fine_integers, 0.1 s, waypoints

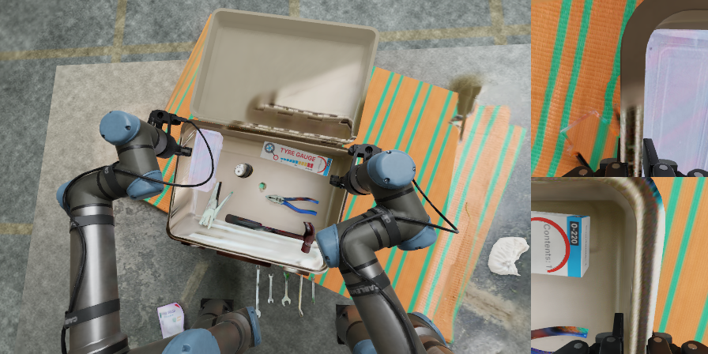R 531 -202 242, 0 1 -100, -19 -98 -1, 16. L 647 353 246, 8 -2 -100, -18 -98 0, 16. Camera 461 -1 981, 13 8 -99, 1 -100 -8
53078,-20156,24232,-31222,2980,18,1566,64727,35289,24627,31167,-2890,1301,1564

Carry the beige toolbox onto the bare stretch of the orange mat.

52647,-22554,24451,-31287,2496,-103,5,64672,33129,24676,31223,-2437,1297,5
